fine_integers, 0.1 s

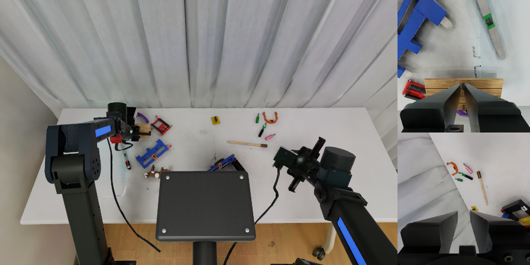R 338 -274 212, 76 12 -64, -62 40 -67, 19. L 496 284 43, 41 -3 -91, 8 100 0, 5. Camera 21 13 852, 52 1 -85, 2 -100 0
33811,-27446,21168,-13091,18998,-4714,1892,49570,28432,4318,1008,27191,-279,462

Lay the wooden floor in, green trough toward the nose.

33817,-27453,21185,-13096,18996,-4719,1967,49661,28437,4673,1014,27107,-264,0
